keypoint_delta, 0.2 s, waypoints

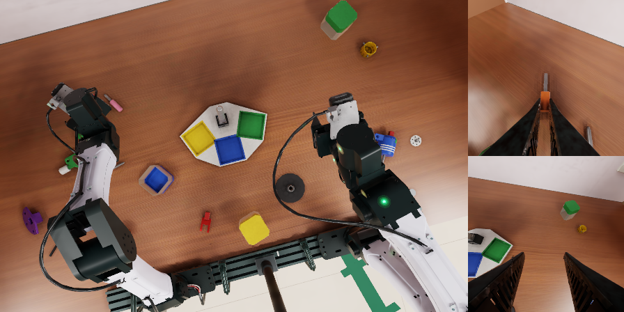R 212 694 125, -10 64 76, 95 -15 26, 60. L -420 856 176, -62 64 46, 61 2 79, 13. Camera 888, 0 100 4, 100 0 0

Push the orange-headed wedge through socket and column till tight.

R500500500496501499504499502 L591456443506488515518490538
